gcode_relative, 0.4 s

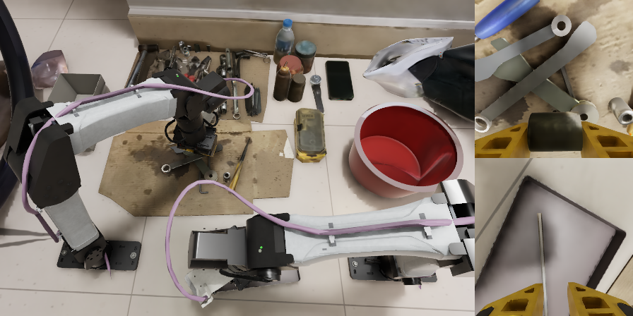R -13 33 96, 1 29 -96, 77 61 20, 17. L 263 121 90, 4 0 -100, -22 -98 -1, 33. Camera -83 -6 722, 46 4 -89, 4 -100 -2

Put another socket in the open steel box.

T1 G91 G1 X0.0 Y0.0 Z0.0 A0.0 B0.0 C0.0 S18.1
T2 G91 G1 X1.4 Y1.3 Z0.0 A-0.2 B-0.2 C0.0 S0.0
